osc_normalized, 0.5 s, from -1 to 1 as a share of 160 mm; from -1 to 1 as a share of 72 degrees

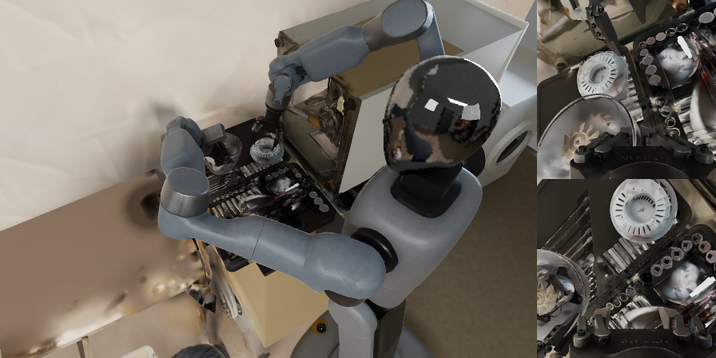R 546 -103 234, 16 17 -97, -81 -54 -22, 60. L 609 -12 190, 6 -58 -81, -80 46 -39, 11. Camera -125 568 1133, 46 -48 -75, -72 -69 0

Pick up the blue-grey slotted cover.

[0.108, -0.173, -0.132, 0.000, 0.073, -0.266, -0.17, 0.378, -0.119, -0.115, -0.099, 0.005, 0.234, 1.00]
